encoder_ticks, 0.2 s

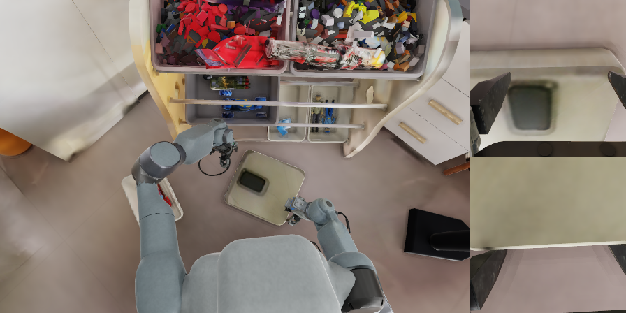R joints -84 67 22 92 -38 -28 -53, 240 -234 20, 13 20 -97, 86 -52 1, 93. L joints -13 -81 102 -52 145 -1 -44, 493 25 116, -11 -19 -98, 87 -49 0, 88. Camera 102 48 1452, 29 -3 -96, -9 -100 0
1090,2816,2295,3098,1616,1724,1441,93,1899,1122,3205,1451,3701,2036,1543,88

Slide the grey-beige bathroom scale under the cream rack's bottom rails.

1083,2842,2311,3116,1577,1722,1415,92,1900,1122,3205,1451,3701,2036,1543,87
